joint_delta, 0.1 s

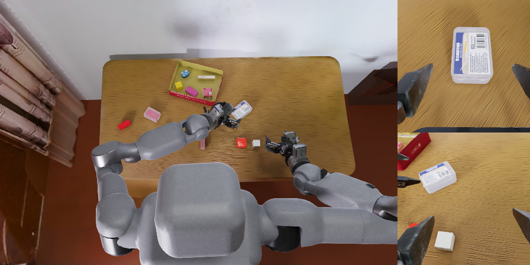R joints -34 -8 -52 128 77 12 24, 376 -333 153, 75 15 -65, 20 -98 0, 87. L joints 16 -72 50 -86 -55 30 -16, 512 -175 76, 47 -60 -65, -79 -61 -1, 88. Camera -11 1 1405, 31 0 -95, -2 -100 0

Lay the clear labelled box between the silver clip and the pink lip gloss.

R500500500500500500500501 L499500499499499499500501
